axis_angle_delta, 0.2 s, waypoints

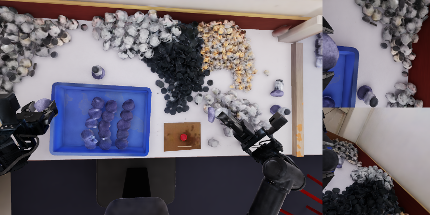R 284 -306 204, 64 76 -12, 30 -39 -87, 39. L 313 313 168, 56 -1 -83, 4 -100 3, 59. Camera 322 -5 854, -2 -12 -99, 0 -99 12

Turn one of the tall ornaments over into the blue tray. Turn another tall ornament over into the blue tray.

right position: 0.9 2.1 0.1; rotation: 0.89 -0.20 0.41 3.6; gripper: 2.8
left position: 0.4 -0.9 -0.2; rotation: 0.08 -0.98 -0.17 3.1; gripper: 4.8
